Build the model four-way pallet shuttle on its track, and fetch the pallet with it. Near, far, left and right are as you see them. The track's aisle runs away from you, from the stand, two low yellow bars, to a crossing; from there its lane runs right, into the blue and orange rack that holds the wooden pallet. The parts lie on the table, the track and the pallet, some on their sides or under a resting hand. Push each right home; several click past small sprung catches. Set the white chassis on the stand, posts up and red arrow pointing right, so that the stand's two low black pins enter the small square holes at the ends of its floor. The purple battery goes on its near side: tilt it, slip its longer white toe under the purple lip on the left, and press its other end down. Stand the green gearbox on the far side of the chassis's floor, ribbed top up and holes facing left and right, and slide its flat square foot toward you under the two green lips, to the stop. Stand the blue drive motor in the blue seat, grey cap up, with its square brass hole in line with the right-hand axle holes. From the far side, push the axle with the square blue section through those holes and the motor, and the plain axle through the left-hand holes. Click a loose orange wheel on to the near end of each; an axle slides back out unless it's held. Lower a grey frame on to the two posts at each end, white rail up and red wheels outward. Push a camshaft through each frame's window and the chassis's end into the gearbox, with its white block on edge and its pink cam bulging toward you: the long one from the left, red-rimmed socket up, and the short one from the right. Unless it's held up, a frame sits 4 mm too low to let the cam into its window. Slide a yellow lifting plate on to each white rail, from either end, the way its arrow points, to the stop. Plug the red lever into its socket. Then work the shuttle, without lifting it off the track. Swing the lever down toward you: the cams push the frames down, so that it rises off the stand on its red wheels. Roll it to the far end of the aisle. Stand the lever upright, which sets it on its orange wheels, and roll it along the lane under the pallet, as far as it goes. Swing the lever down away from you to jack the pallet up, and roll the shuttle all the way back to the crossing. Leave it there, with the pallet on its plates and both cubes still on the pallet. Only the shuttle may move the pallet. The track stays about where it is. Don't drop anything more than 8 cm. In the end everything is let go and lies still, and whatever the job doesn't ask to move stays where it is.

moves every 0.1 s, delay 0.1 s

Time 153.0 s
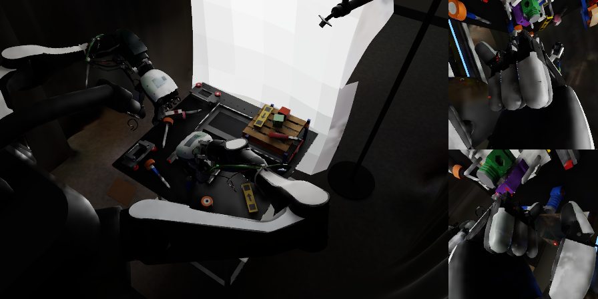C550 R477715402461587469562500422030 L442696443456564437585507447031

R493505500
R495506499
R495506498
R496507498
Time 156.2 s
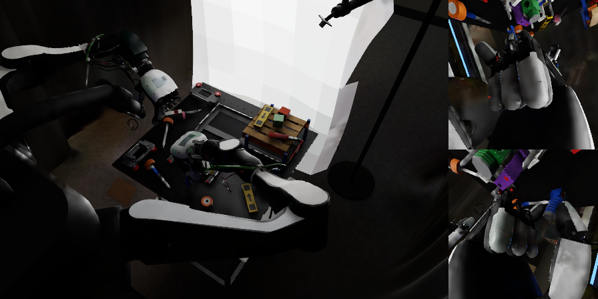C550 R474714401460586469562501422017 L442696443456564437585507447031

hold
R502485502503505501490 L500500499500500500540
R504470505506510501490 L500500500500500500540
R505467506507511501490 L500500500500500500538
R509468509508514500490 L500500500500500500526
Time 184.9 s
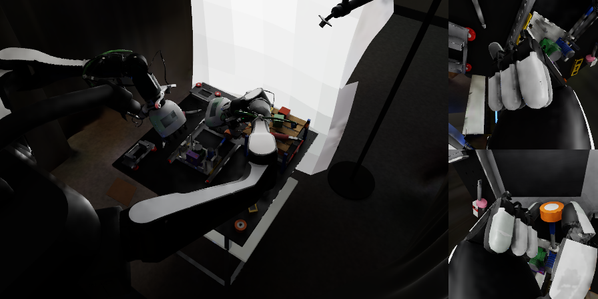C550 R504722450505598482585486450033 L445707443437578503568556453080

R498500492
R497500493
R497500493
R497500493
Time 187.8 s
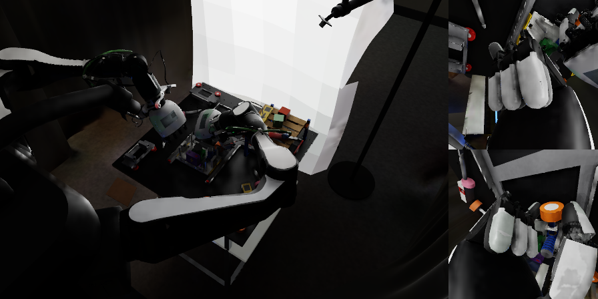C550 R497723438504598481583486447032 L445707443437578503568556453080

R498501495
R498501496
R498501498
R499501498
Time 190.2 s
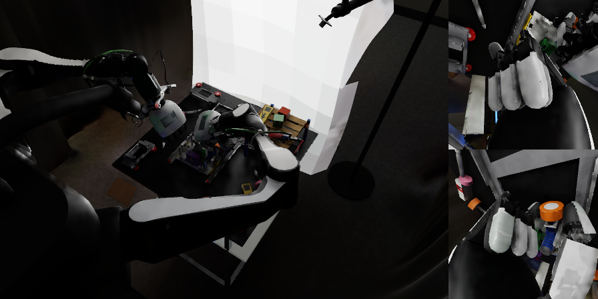C550 R496723435503598478584486447036 L445707443437578503568556453080

R501498505502501499506
R502498504502501499506
R502498504502500499505
R503489507502500500505
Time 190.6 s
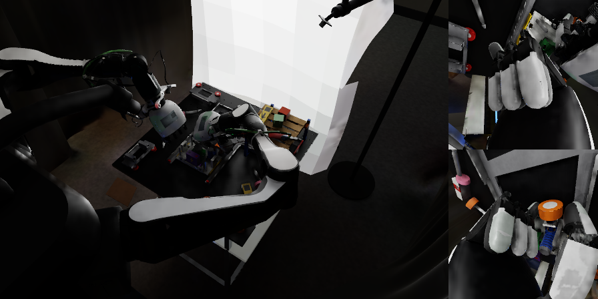C550 R496723435503598478584485447037 L445707443437578503568556453080

R504480509502501500505
R505474511502501499505
R507472512503501499505
R505482509502500499505
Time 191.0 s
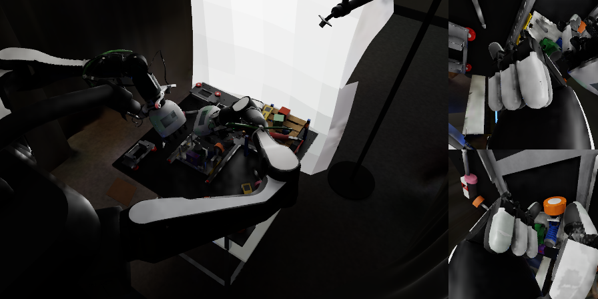C550 R496716437503597478584485447037 L445707443437578503568556453080

R505491506
R504497505
R502498504
R502497505
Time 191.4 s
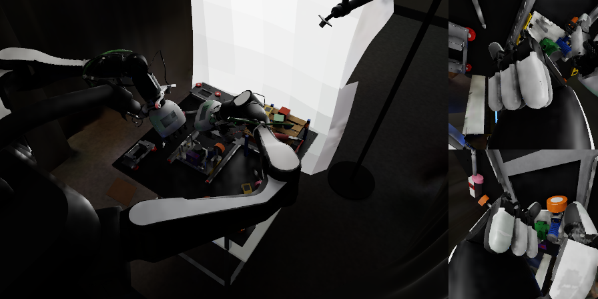C550 R497714438504598478584485447038 L445707443437578503568556453080

R502497505
R502497505
R501498504
R501498504
R501498503
R501498503
R501498503
R501498503
R501499503
R500499502
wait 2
R498488485496499505506
R497476470492499510506
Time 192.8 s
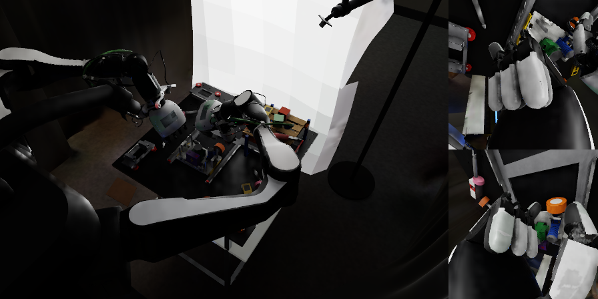C550 R497713437502597477584486447038 L445707443437578503568556453080

R498476462490499512508
R502482462490499511507
R504491475494500507506
R503497474493499507508
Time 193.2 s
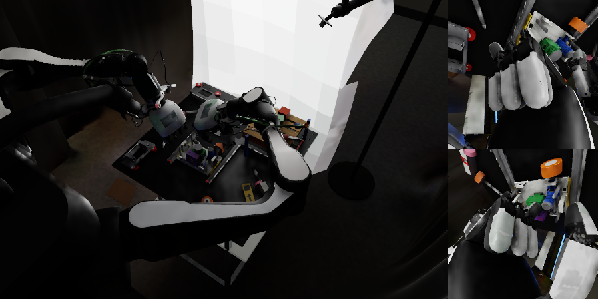C550 R495706424489593465587492451040 L445707443437578503568556453080

R500499468491499510508
R499499470491499509507
R500505469491500509507
R499510467491500510507
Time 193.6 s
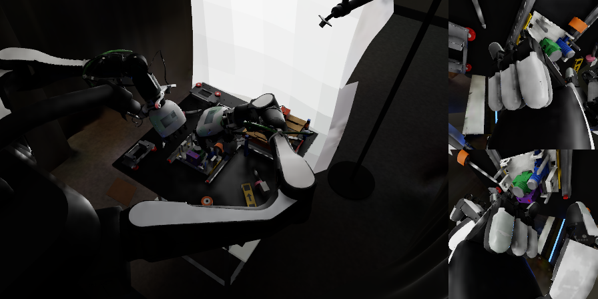C550 R494706414478587456588498452043 L445707443437578503568556453080

R499512466490499510506
R500516468491499509505
R499519471492499509505
R500519473491499508505
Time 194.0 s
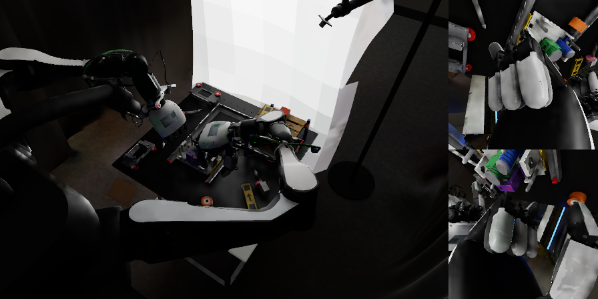C550 R493712402468578446589504454045 L445707443437578503568556453080

R500515479493500506505
R500513485495500505505
R498512488496500504505
R499511490497500503505
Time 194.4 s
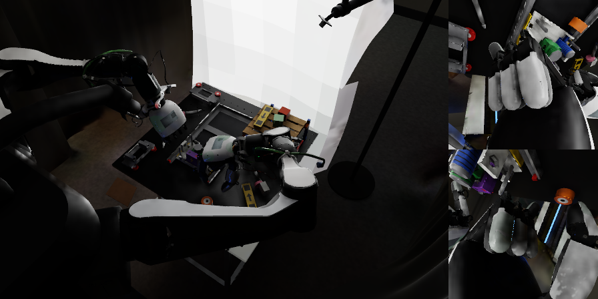C550 R493717395463571440588507454045 L445707443437578503568556453080

R498508492498499502505
R499507493498499502500
R499506494498500502500
R499507494498500502500
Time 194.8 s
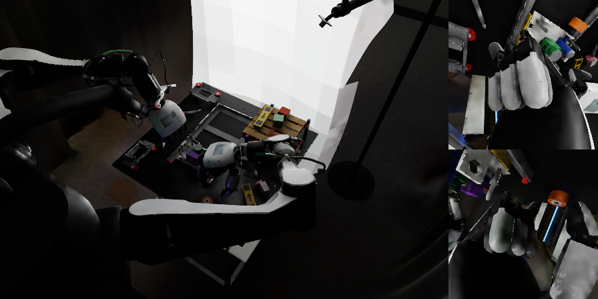C550 R493720393462569438588508454045 L445707443437578503568556453080

R499506495498499502500
R499505496
R499503498
R499502499
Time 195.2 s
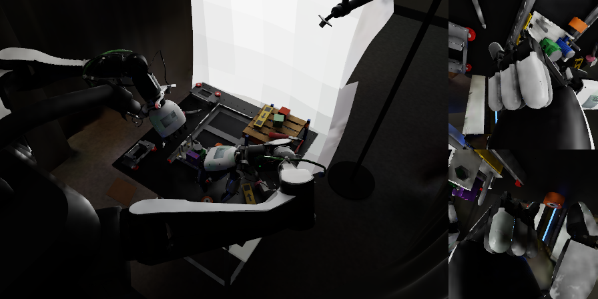C550 R493722391461567437589508454045 L445707443437578503568556453080

hold
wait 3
R495501497499501501496
R491502495
R490504493
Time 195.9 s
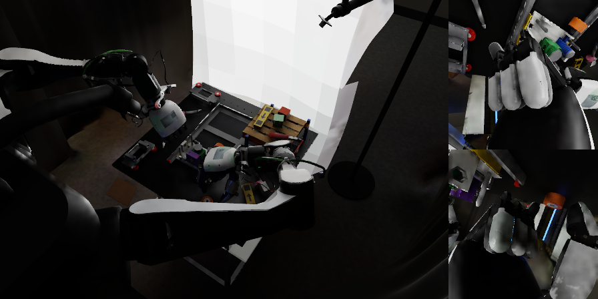C550 R491722390460566436588509454045 L445707443437578503568556453080

R491504493
R495502495499501499500
R497503496
R498505496
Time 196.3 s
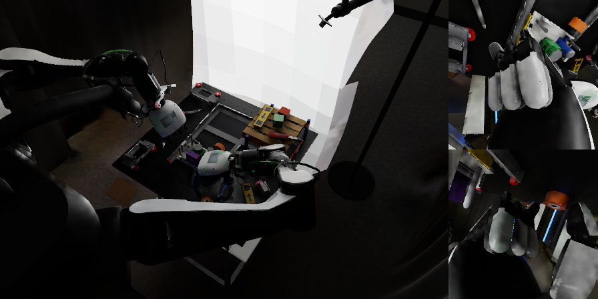C550 R488723388460566436588509454045 L445707443437578503568556453080

R498506495
R499506497
R499506498
R500506499
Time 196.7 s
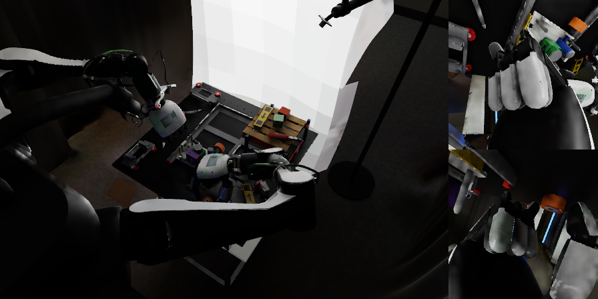C550 R487725387460565436588509453045 L445707443437578503568556453080

R499504500500500500460
R499504499500500500460
R499504499500500499470
R499504499499500499471
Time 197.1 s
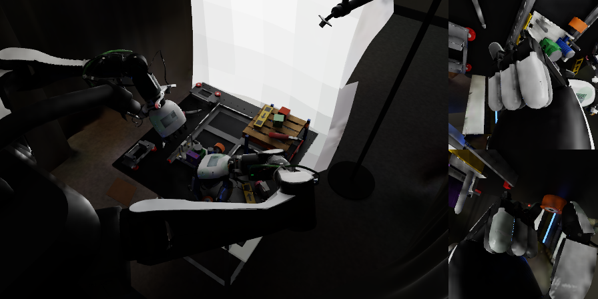C550 R487725387459566437588510453032 L445707443437578503568556453080

R499504499499500499471
R500504499499500499471
R499504499
R499504499
R499504499
R499504499
R499504499
R499504499
R499504499
R499504499
R499491499
R499479499
R500482500
R503491501
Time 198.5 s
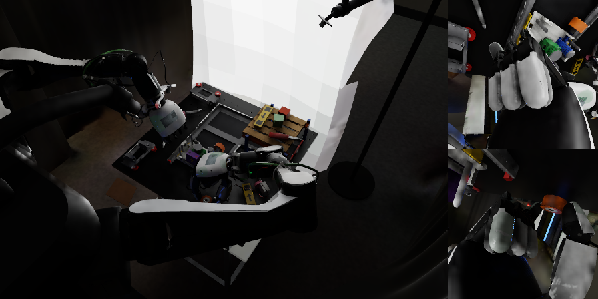C550 R486721387459565436588509453032 L445707443437578503568556453080

R503498499
hold
hold
hold
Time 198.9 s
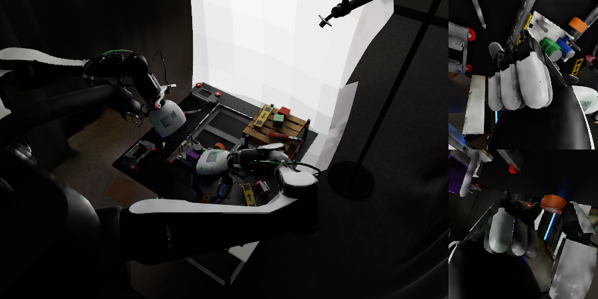C550 R487720387460565436588508453032 L445707443437578503568556453080

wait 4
R498498503508501497490 L507496500502494495495
R496496506515502493490 L515491500505488490495
R496494505517503491490 L518489501507486488490
R498494505516503490490 L519490501506487487491
R499495505516503489490 L518492501504487486486
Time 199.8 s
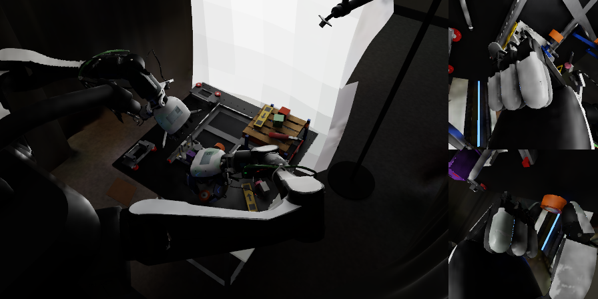C550 R485719389466581452588509453032 L451704443448586496583548471074

R498496506517503489490 L518493501503486486490
R497496505516503489490 L518494501502486485486
R497497505515503489490 L519495501502488485490
R497497505515502488490 L519497501500489485485
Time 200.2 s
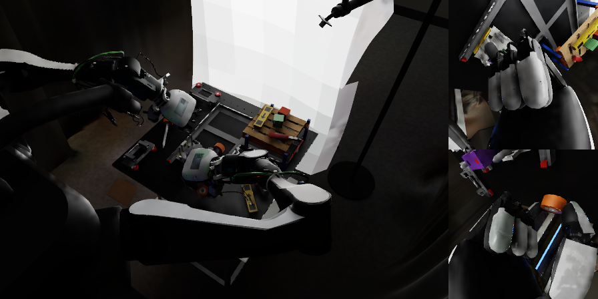C550 R484718393479594475588507453032 L458701443469594489595530490059

R497498505514501487490 L520498502499489484489
R496499505514500486490 L521499502496490483483
R495500506514500486490 L522500502496492483487
R494501505513499487490 L523502502493493483481
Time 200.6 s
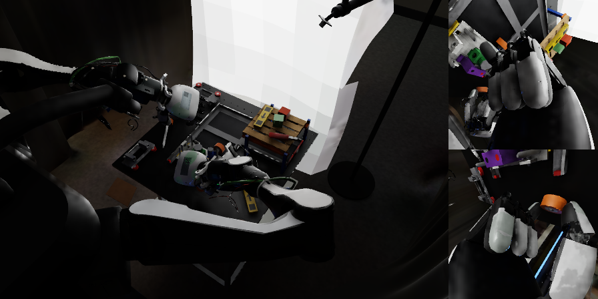C550 R483717396498600496588500453031 L467701443494597479600507504040

R494501505512499487490 L525504503493496484486
R493502505511498486490 L526508504491498485480
R491503505510498486490 L527510504490500485486
R489504506510496485490 L527512502487502488489
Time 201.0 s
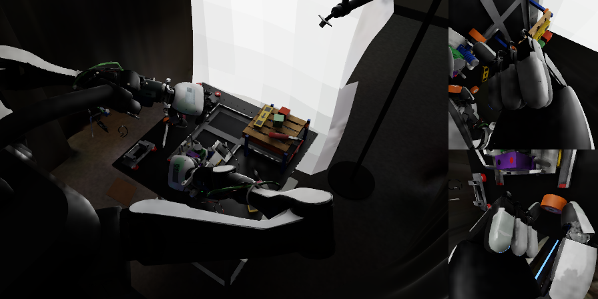C550 R482717399519597514589489455031 L477703442516592465599486510018

R489506505509497486490 L525513504490506491495
R489506506510496485490 L528518506491511493500
R489506508511494484490 L531524506490513494500
R488504509511493484490 L530525505490512497500
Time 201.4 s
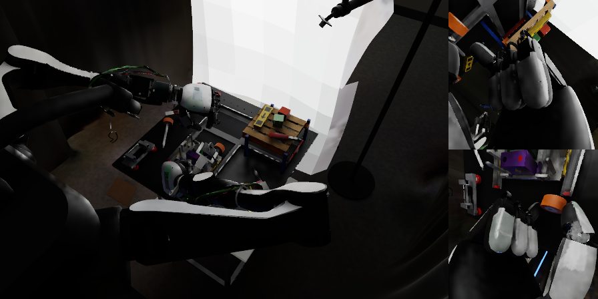C550 R480719402539588528586475457031 L487708443522582447597477504014

R488506505506496489490 L527523502490511499500
R489506503504497491490 L524519500492509500500
R492505502502498495490 L516512500496506500500
R494505501502499496490 L512510500497504501500
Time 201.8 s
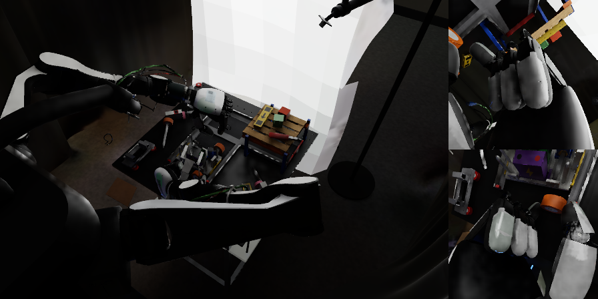C550 R477721404549579536584466458031 L495715443515575435597477496014

R496504503502498495490 L510510499496503503500
R497503503502498494490 L510511501497503503500
R496503502502499496490 L509510501498503502500
R496504501501499497490 L508508500498502501500
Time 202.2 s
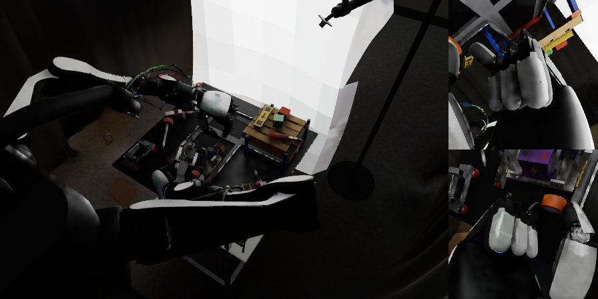C550 R477721405554574539583462458031 L497718443510571431598480494014

R497503502501499497490 L507507500498502502500
R498502502501499497490 L506507499497502502500
R498503502502499496490 L507507500498502502500
R498503501 L505505500
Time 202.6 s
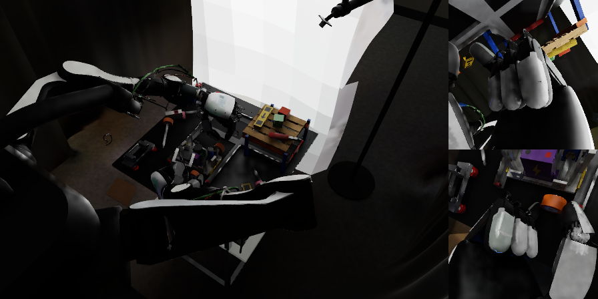C550 R476722405557571541581459458031 L499720443507569428598482492014

R497502501 L503503500
R498500501 L501501500
L501501500
hold
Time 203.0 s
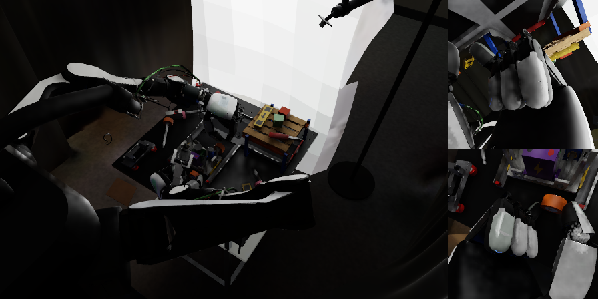C550 R476722405557571541581458459031 L500721443506569428598482491014

hold
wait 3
R501500502 L501501500
R502500505 L502501499
R503500505 L503501499501500501500
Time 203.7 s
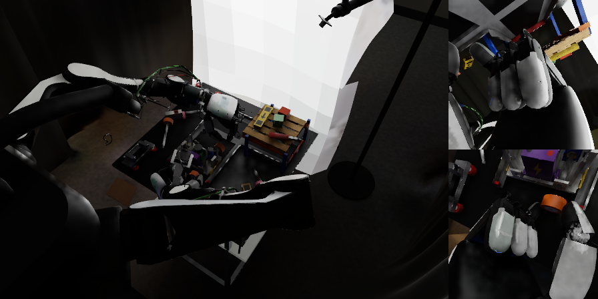C550 R476723406558570541581458459031 L501721443506569428598482492014

R504500506500501499490 L504501498
R504500507 L505500498501501502500
R502500505 L503500498
R501499504 L503499499
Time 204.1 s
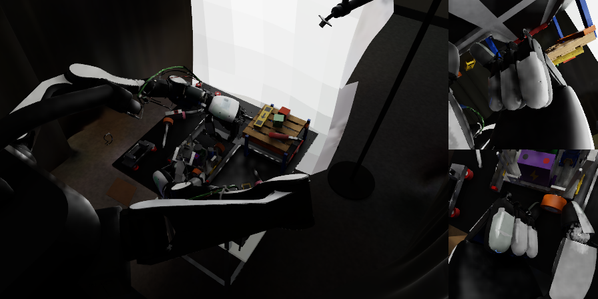C550 R478723408559570541580457458031 L501722442503570428598485490014

R501499503
R502499504
R503500505
R503500505
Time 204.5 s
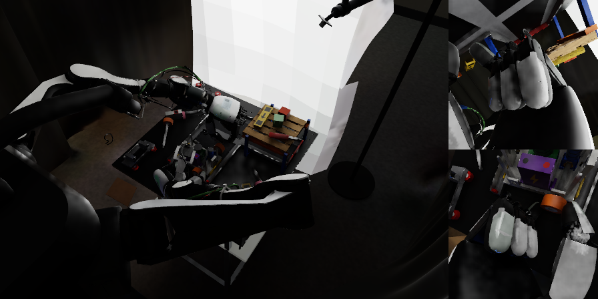C550 R478723409559570541580457458031 L502722442503570428598485490014

R504499505
R503499505
R503499505
R503500503
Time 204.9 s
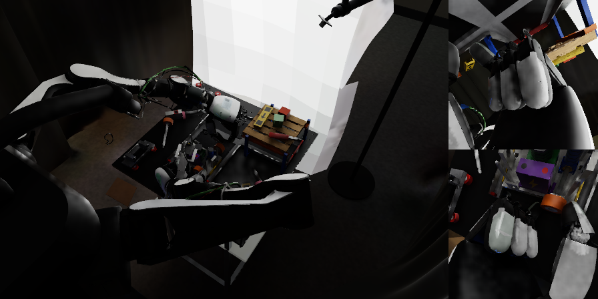C550 R479723410558571540580457459031 L502722442504570428598485490014

R503499502
R500500500500500500490
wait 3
R501499499
R501498499
R500497499501500499490
R500497498
